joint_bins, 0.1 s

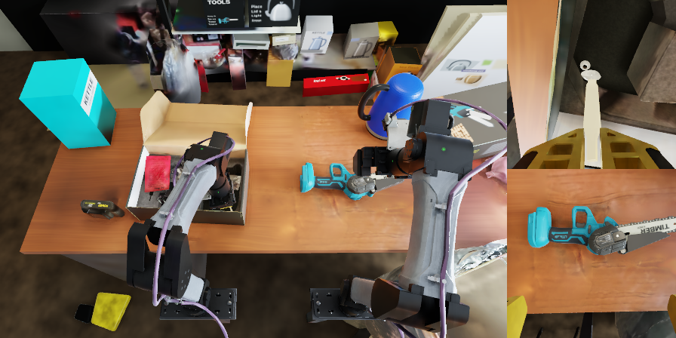R joints -13 78 97 -83 -6 -10, 276 -256 304, 45 1 -89, -2 -100 -2, 93. L joints -13 89 70 -69 4 -114, 264 136 128, 2 -8 -100, 98 19 0, 6. Camera -83 35 923, 49 2 -87, 0 -100 -2

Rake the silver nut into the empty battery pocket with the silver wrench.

128 128 128 128 128 128 255 128 128 128 128 128 128 0
